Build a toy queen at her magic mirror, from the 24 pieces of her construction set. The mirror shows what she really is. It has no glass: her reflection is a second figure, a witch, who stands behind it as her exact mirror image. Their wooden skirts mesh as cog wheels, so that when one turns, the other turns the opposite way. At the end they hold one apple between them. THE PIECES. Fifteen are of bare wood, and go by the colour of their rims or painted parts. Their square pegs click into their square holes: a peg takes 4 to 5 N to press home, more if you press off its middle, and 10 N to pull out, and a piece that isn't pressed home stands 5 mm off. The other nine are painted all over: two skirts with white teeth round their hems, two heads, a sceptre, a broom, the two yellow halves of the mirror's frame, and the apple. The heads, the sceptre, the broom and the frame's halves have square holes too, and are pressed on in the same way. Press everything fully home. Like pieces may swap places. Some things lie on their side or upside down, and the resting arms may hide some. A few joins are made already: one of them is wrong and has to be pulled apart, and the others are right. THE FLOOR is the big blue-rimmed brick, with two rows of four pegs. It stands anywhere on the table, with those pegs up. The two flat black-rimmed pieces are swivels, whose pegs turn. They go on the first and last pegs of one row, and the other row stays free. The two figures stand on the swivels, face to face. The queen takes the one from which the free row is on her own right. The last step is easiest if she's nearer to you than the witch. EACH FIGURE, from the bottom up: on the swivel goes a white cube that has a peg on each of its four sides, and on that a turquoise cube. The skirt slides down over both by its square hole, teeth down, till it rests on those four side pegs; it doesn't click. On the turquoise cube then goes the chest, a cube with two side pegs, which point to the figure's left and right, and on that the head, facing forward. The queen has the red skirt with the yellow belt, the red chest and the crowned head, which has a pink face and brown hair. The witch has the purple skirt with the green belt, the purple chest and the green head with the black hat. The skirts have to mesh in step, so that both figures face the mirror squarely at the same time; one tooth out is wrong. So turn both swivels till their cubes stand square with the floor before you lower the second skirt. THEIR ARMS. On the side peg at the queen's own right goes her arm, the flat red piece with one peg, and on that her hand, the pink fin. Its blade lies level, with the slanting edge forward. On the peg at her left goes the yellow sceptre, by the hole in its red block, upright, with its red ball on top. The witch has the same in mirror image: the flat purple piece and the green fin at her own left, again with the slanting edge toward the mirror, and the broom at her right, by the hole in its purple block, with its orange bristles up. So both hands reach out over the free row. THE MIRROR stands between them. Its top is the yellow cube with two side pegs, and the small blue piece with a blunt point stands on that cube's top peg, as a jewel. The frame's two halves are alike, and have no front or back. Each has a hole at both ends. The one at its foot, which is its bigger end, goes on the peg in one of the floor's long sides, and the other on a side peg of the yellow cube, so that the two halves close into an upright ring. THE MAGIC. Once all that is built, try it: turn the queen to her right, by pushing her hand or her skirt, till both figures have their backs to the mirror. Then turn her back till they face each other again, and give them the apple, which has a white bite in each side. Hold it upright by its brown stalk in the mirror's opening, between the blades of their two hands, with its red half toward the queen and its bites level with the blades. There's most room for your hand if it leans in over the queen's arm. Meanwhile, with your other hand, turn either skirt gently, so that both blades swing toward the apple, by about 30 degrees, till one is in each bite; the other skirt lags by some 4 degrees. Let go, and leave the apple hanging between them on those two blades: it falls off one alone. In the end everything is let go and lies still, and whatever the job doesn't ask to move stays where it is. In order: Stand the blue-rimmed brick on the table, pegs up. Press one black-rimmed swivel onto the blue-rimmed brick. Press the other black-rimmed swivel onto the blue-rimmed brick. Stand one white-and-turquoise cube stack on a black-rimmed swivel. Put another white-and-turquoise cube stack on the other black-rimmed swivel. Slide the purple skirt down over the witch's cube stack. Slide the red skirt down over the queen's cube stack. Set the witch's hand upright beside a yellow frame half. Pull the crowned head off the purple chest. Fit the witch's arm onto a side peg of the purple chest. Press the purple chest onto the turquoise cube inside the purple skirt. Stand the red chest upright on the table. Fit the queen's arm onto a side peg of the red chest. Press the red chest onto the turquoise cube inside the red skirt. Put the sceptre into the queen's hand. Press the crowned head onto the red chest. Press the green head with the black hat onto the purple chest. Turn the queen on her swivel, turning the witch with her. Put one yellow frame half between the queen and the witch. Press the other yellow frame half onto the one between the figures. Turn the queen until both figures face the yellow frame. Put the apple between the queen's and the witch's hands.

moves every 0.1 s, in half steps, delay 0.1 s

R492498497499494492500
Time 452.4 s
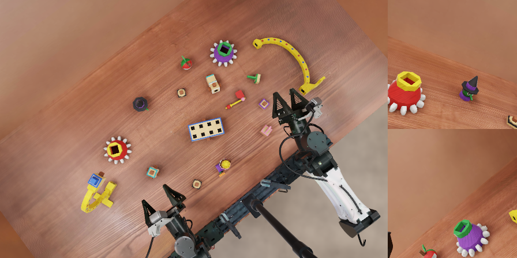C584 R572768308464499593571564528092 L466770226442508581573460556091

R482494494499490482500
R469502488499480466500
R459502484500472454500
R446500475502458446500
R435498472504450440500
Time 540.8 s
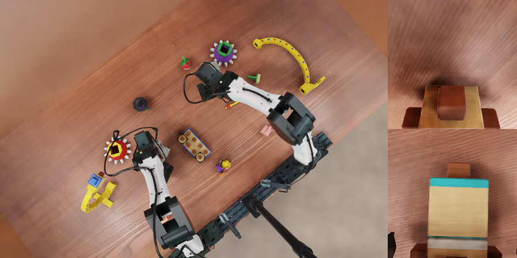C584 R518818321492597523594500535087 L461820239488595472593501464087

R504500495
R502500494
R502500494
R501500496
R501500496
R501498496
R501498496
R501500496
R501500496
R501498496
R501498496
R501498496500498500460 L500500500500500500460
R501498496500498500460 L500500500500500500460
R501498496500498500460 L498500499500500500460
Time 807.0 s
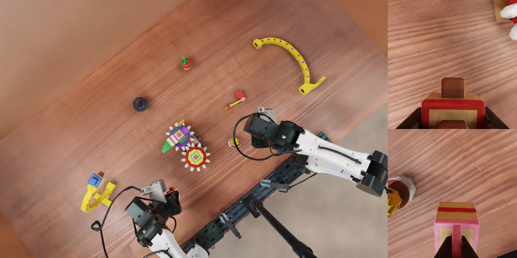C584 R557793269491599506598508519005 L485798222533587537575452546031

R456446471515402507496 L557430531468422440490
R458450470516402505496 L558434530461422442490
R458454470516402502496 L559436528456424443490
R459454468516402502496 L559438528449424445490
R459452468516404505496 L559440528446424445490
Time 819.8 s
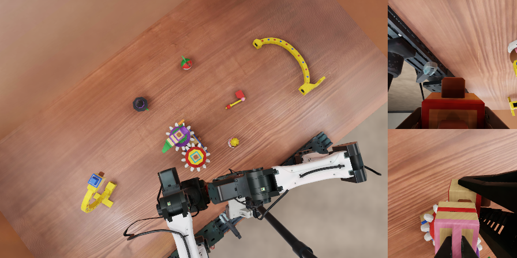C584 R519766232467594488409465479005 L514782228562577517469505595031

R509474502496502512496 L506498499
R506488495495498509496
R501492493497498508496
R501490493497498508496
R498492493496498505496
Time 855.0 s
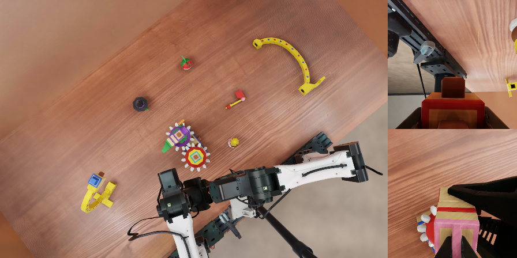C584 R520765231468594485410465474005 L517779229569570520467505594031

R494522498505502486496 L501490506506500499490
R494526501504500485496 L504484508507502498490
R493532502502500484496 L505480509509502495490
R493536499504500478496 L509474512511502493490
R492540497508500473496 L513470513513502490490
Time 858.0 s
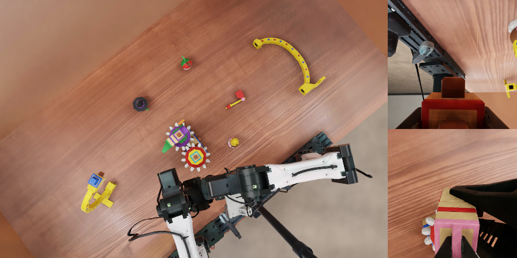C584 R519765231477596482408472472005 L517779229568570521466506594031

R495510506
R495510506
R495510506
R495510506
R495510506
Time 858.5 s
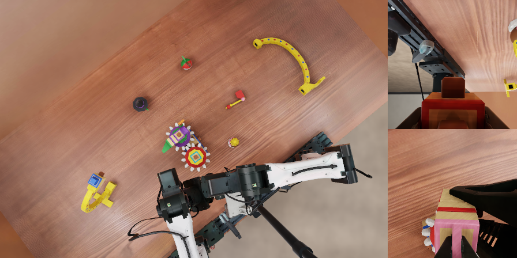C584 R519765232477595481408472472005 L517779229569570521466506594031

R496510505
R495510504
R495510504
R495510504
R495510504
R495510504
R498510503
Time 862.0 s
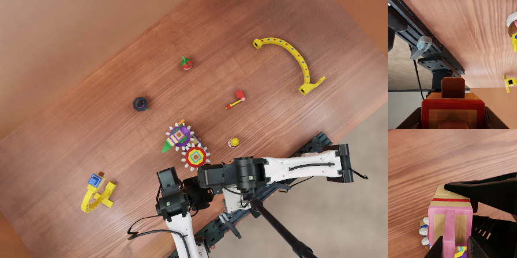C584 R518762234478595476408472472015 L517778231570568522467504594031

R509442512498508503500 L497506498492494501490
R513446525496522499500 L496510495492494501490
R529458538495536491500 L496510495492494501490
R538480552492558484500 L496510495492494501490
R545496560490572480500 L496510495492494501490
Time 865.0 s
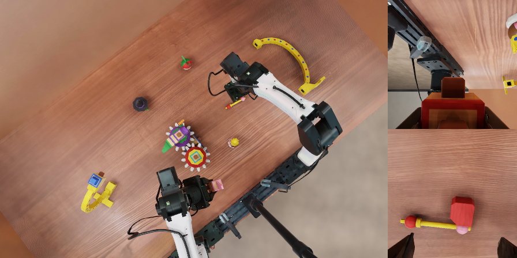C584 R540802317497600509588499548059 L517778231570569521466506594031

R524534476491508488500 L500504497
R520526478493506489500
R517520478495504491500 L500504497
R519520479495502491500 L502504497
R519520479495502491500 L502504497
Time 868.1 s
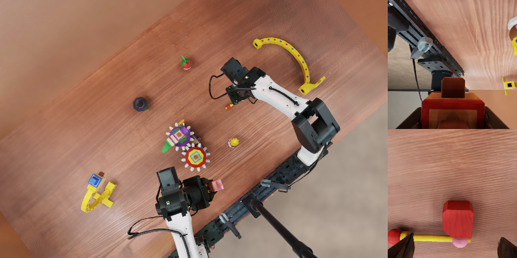C584 R543814314500600508590496544059 L517779230570569521465507594031

R505548504
R502526507
R499510507
R499500507
R498496509
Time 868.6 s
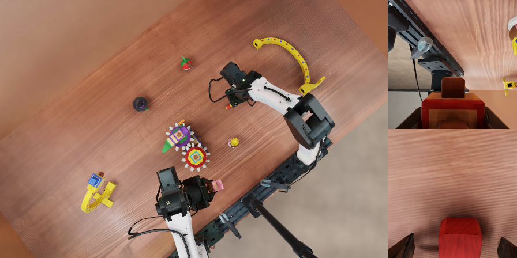C584 R543820313502600507589495545059 L517779230570569521465507594031

R498496509
R497496508
R497498508
R497496508
R498498509
R498496509
R498498509
R497498508
R497496508
R498498509
R498496509
R498498509
R497498508
R497496508
R498496509
R498498509
R498498509
R497496508
R497498508
R498498509
R498498509
R498496509
R497496508
R497496508
R497498508
R496488515508498506500
R496480522511500509500
R497480520509498507500
R495478516508498506500
R497486513506498505500
R500496510503498502500
R500494510
R500494510
R500494510
R500494510
R500494510
R500494510
R500494510
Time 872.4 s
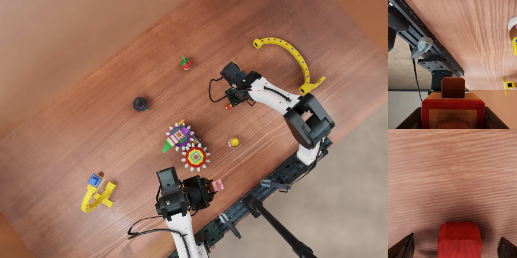C584 R543821314501600509589495545059 L517779230570569521465507594031

R499494507
R498494503
R498494503
R498494503
R498494503
R498494503
R498494503
R498494503
R498494503
R498494503
R498496503
R498494503
R498494503
R499496502
R499496502
R499496502
R499496502
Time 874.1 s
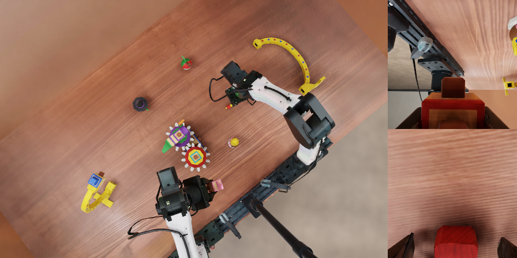C584 R543821315500600510589496546059 L517779230570569521465507594031

R499496502
R499496502502500501460
R499496502502500501460
R499496502502500501462
R500496500500500500475
R500496500500500500476
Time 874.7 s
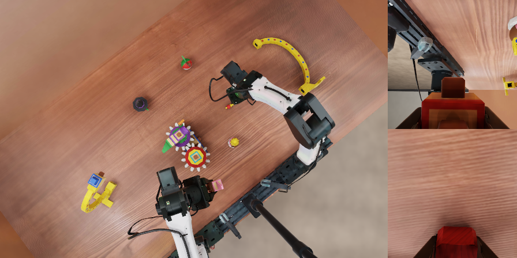C584 R543821315500600510589496546025 L517779230570569521465507594031

R500496500500500500476
R500496500
R500496500
R500496500
R500496500
R500496500
R499496502
R499496502
R499496502
R499496502
R498496503
R498496503
R498496503
R498496503
R499496502
R499496502
R499496502
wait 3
L500494503514504505490
L499488504527510508490
L501482508546518513490
L503478512558528517490
L506476518570534521490
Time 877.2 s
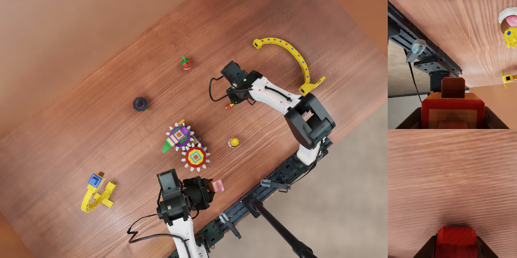C584 R543820315500599510589496546026 L517777232567569529471489595031

L508474519577540522490
L512470517580544524490
L515468517582546525490
R486466515507500508490 L515468517583544529490
R474434528513500513490 L516468515582544531490
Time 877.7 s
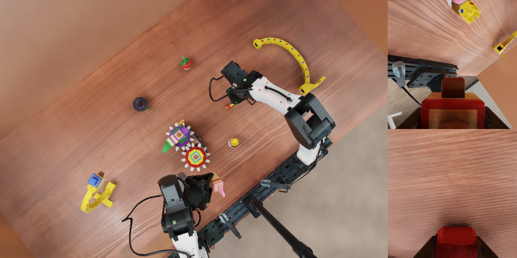C584 R543820315500600510589496546026 L516774238563561548499439580031

R471408515512496517490 L517468514583544534490
R472402496506492518490 L517468514581544535490
R481396462500484520490 L519468512581542540490
R480388444495478526490 L519468512579542541490
R478374427493472535490 L517468511581540543490
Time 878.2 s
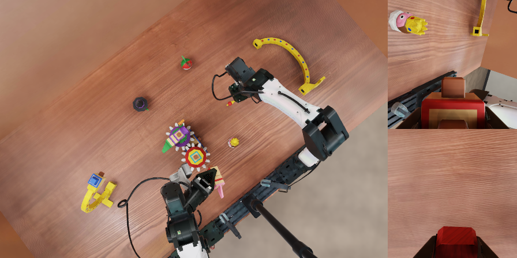C584 R543799313491599514587501549026 L517769243562548562533412535031

R470366418494468541490 L516470512580538544490
R466364410492464542490 L517472511580536547490
R464364406492462542490 L517472511580534547490
R462372399492464542490 L517478511577534547490
R458376394492464539490 L517484511573532549490
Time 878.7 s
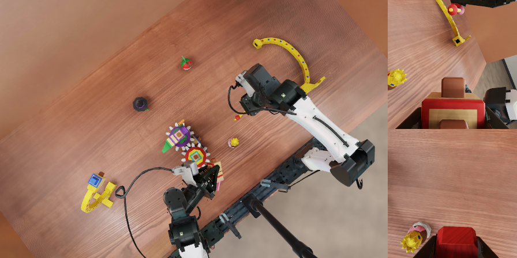C584 R542771296467594508574521564026 L517764248562531572561423481031

R454388380489468534490 L517486511575530551490
R449400374488472529490 L515486509576526552490
R448412365484478523490 L515484509576524552490
R448420361482486519490 L515484509575522553490
R451438374479492514490 L515484509575520553490
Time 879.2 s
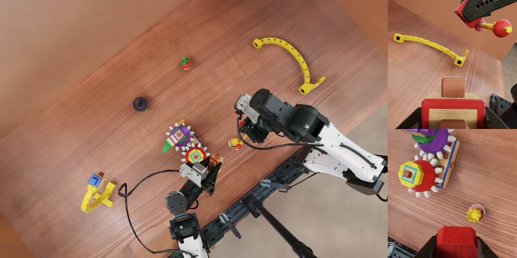C584 R534749270449586496553534578026 L518759253565513575574468442031

R458454388478498508490 L515484509575518553490
R467500421481506498490 L514492508569516548490
R472536445484508488490 L514502505561514545490
R475548473490510487490 L512516501544510534490
R481556485491510485490 L511522499533508526490
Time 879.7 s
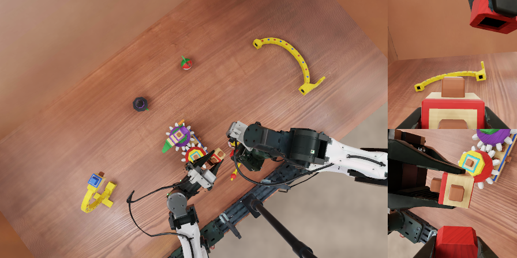C584 R529745254446583487548543576026 L519757256568500573572520433031

R484546495494508488490 L510522497521506516490
R486536495496504489490 L508522496510504510490
R486530495496502492490 L506512495504504505490
R483528492496500492490 L506502495505504504490
R485530493496500492490 L506498495506502502490
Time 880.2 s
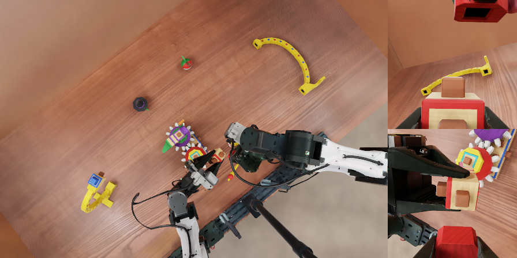C584 R528747254446584488551543574026 L520761256570499572569528433031

R485528493496500492490 L505498496505502504490
R488528493496500492490 L505500496
R488530493495500491490 L504498498
R488530493496500492490 L504496498
R488528493496500492490 L504496498
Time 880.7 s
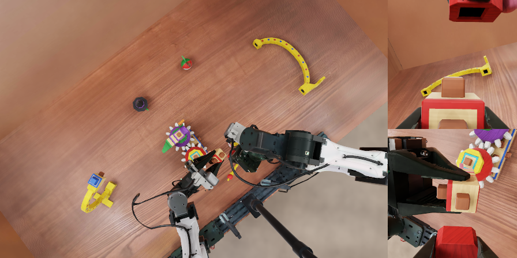C584 R528747254446584489552543574026 L520761256570499572569529433031

R488528493497500490490 L504496498
R488528493497500490490 L504496498
R488528493496500492490 L504496498
R488528493495500491490 L504496498
R488528493495498491490 L504496498
R488526493496498492490 L502496497
R488526493496498492490 L501496498
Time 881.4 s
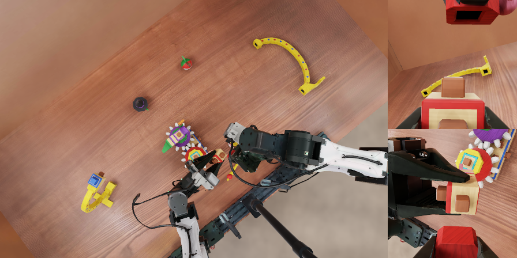C584 R528747254447584489552543574026 L520761256570499571568530433031

R488526493496500492490 L501496498
R488526493496500492490 L501496498
R488526493496498492490 L501496498
R489526491496498492490 L501496498
R489526491496498492490 L501496498
R489526491496498492490 L501496498
R489526491496498492490 L500496500
R489526491496498492490
R491524493496500492490
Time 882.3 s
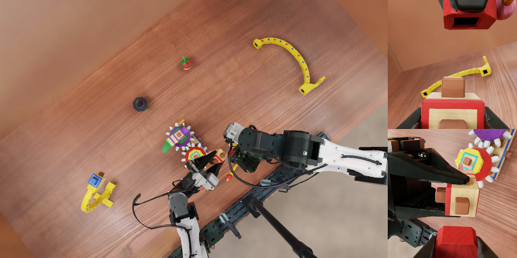C584 R527748254448585488552542574026 L520761256570499571568530433031

R494516495
R497506498
hold
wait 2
R496498502500502503490
R492494507501504506490
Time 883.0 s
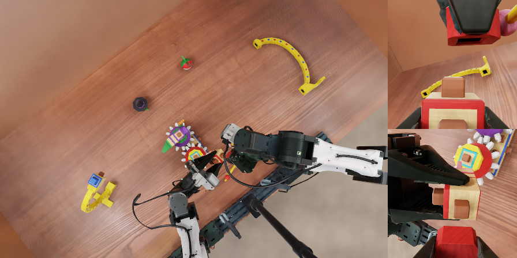C584 R526750253449585488553542573026 L520761256570499571568530433031

R494492508501504506490
R497496508
R498500506
R498504506501504498490
R498510506501504496490
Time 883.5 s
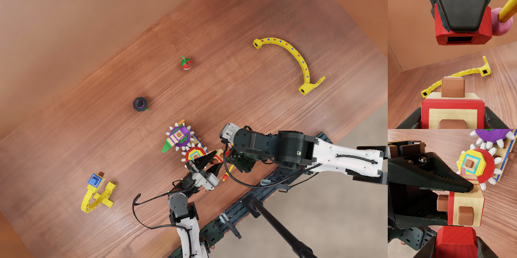C584 R525749253448584488553543573026 L520761256570499571568530433031

R495512506499502494490
R494514505499502494490
R495512504
R496512505499502494490
R496512505
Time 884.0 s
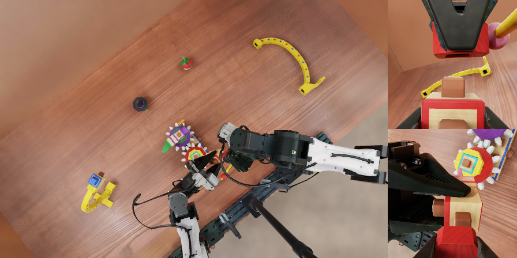C584 R524751254450586488555542573026 L520761256570499571568530433031

R494514505499502494490
R496512505499502494490
R496512505
R496512505499500494490
R496514505
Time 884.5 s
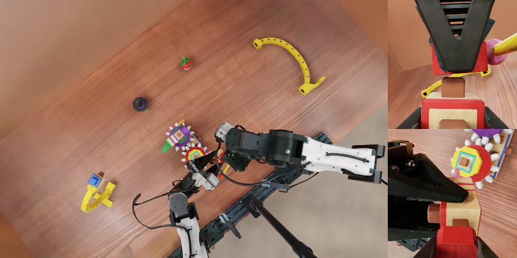C584 R523754254453587488556541572026 L520761256570499571568530433031

R495514504499500494490
R496514505501500493490
R494518505501500493490
R500500500500500500490 L500496500
R500500500500500500490 L499496502
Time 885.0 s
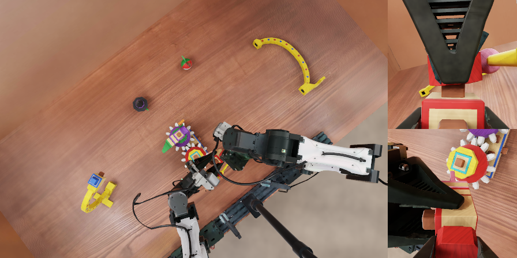C584 R522756255455589488557539572026 L520761256571499571568530433031

R502496501 L499496502
R502496501
R503502500501502508490 L500496500
R503506500501502518490 L501496498503502500490
R507512498501504521490 L504494498
R507516498499502512490 L505492496504504501490
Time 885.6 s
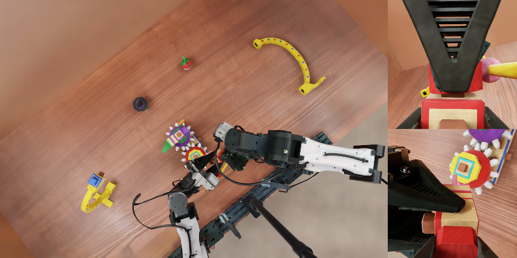C584 R522756255446584490554543572026 L520761256570498571568531433031

R507522498496500499490 L508490496504506501490
R506528495498502493490 L511484496506506502490
R507532498503504490490 L511480496509508502490
R507536498503504492490 L511476496510508503490
R506542495501504496490 L514472495512508504490
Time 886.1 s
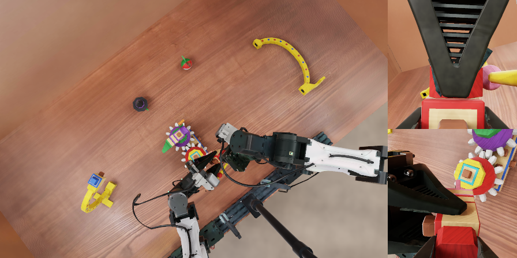C584 R522756254443582491553544572026 L521761256571498570567531433031

R506542495 L514472495512508504490
R505544496496498492490 L514468495513508503490
R507542498492496491490 L514466495512508501490
R506542499491494485490 L514464495512508501490
R505540496489492481490 L514462495513508503490
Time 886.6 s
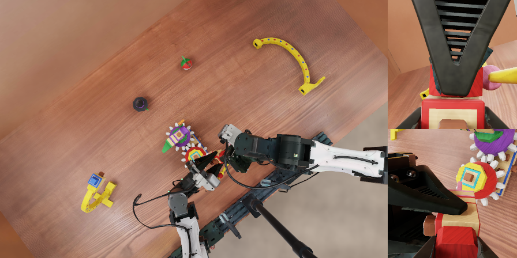C584 R522756254439579491551547572026 L521761255572499570566532432031

R504542495494496478490 L514460495513508503490
R504542495500498474490 L515458494516508502490
R505542496503500480490 L515454494518508504490
R506544495504502485490 L516454495518508504490
R508550496501500488490 L518452494519510505490
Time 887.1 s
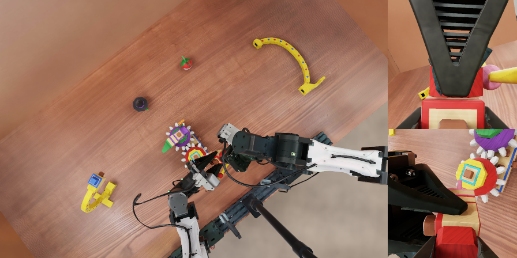C584 R522757254442581491553546571026 L521761255572499570566531432031

R510552497496498492490 L518450494519510505490
R510556497492496484490 L519446492521510506490
R508558499490494477490 L522442492522512504490
R508560496492494471490 L522438492524512506490
R506560495495494468490 L523434490524514506490
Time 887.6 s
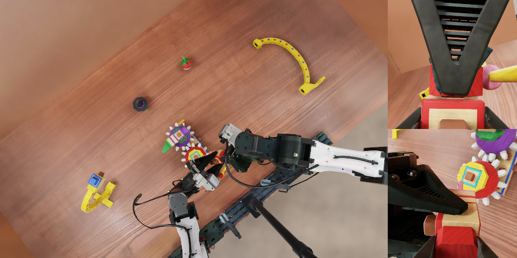C584 R522757254440579490551548571026 L521761255572499570566532432031

R506564495499498469490 L527430488528514506490
R508570493501500473490 L528426486531516509490
R511572493502500474490 L528424486533516510490
R500500500500500500490 L500500500500500500490
hold
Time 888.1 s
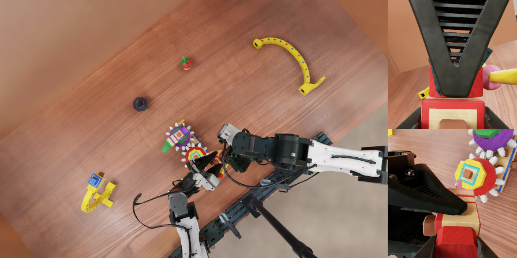C584 R522757254442581491553546571026 L521761255572499570566532432031

L503496500
R499510502 L503496500
R499504502498500499490 L501498498
R497500500498498503490 L500500500500500500490
R497494500 L500502500
R498490499498498499490 L500504500498498499490
R498488499500500500490 L497506500
R496482499503502502490 L497508500496498499490
R496478502504502508490 L497510500
R496474502505504514490 L497512500494498498490
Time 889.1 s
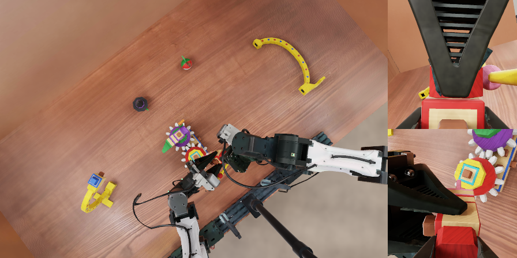C584 R522757254443581492554545571026 L521761255572499570566531432031

R497470500503500512490 L497512500494498498490
R499466502499498512490 L497514500494498498490
R497462500499498512490 L497516500494496498490
R497458500500498513490 L497518500492496497490
R498456499501498516490 L496520499492496497490
R497452500501498516490 L496522499490496497490
R497452500501498516490 L496524499490496497490
R497452500501498516490 L496522499491498495490
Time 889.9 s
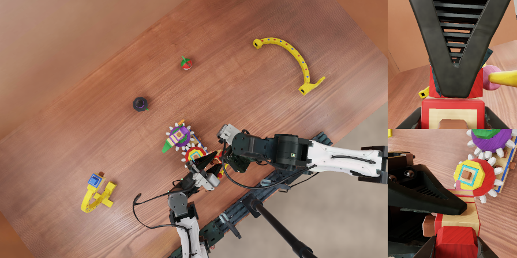C584 R522757254442581492554545571026 L521761255572499570566531432031

R497452500501498516490 L496522499491498495490
R497452500501498516490 L496524499490496497490
R498452499501498516490 L496524499490496497490
R498452499501498516490 L496522499490496497490
R497458500501500516490 L496526499488496496490
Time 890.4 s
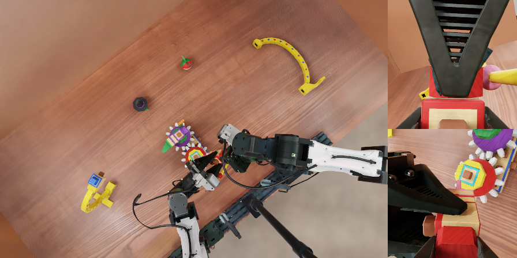C584 R522756254442581492553546571026 L521760255572498570566532432031

R497460500502500514490 L497528500488496496490
R497462500502500514490 L497530500488496496490
R497462500502500514490 L496530499488496496490
R497462500502500514490 L496530499488496496490
R497462500500500513490 L497532500488496496490
R497462500500500513490 L497532500488496496490
R500500500500500500490 L500500500500500500490
R500500500 L500500500
